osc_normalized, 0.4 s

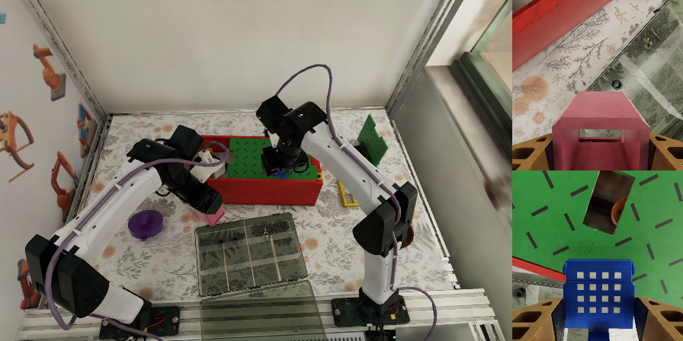R 340 -77 205, 21 7 -98, 27 -96 -1, 46. L 253 120 185, 4 -34 -94, -61 -75 25, 54. Camera -102 16 879, 54 -3 -84, -5 -100 1

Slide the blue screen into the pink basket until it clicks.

[0.003, 0.182, -0.026, 0.013, -0.025, -0.033, 0.97, 0.000, 0.000, 0.000, 0.000, 0.000, 0.000, 0.72]
